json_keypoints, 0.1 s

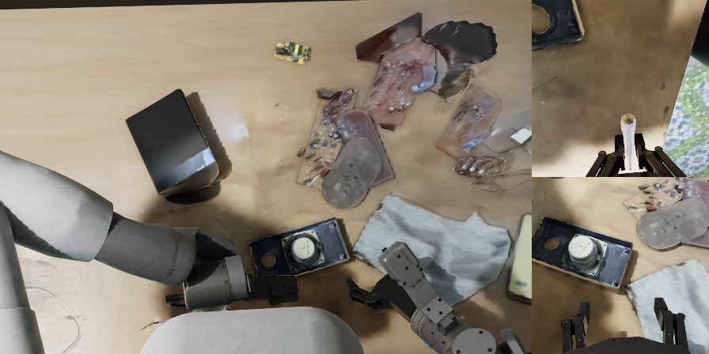R 216 -172 81, 57 43 -70, 61 -80 0, 72. L 157 100 69, -11 12 -99, -99 -13 10, 12. Camera 112 3 1172, 24 -1 -97, -3 -100 0
{"right": {"points": [147.7, -224.2, 164.6, 188.2, -135.7, 80.6, 243.7, -208.6, 80.6]}, "left": {"points": [170.6, 86.0, 186.9, 141.2, 98.3, 70.2, 172.9, 102.5, 67.0]}}

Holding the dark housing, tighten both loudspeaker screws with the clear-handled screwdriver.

{"right": {"points": [147.7, -224.0, 164.4, 187.9, -135.4, 80.4, 243.9, -208.8, 80.4]}, "left": {"points": [167.8, 88.4, 172.4, 145.4, 108.3, 55.7, 165.2, 110.9, 54.1]}}
